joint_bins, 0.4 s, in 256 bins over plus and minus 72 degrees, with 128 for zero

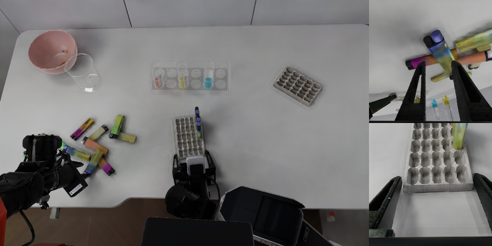R joints 69 127 -42 -51 -55 32, 277 10 14, 92 14 -36, 14 -99 -1, 77. L joints 1 83 -30 14 -12 -129, 226 294 46, 37 -20 -91, 77 61 19, 25. Camera 8 -15 868, 40 5 -92, 3 -100 -4

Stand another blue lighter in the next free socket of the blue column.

128 128 128 128 128 128 177 127 129 131 124 129 85 68
